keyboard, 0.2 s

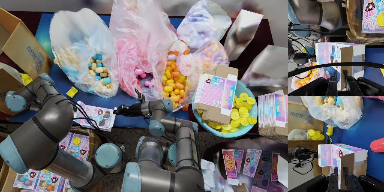R -155 1084 341, -89 45 2, 44 89 -8, 16. L -392 1081 356, 87 50 -2, -50 86 9, 16. Camera 1209, 0 93 38, 100 0 0

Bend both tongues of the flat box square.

R> d7 r4 L> a7 r4 x1
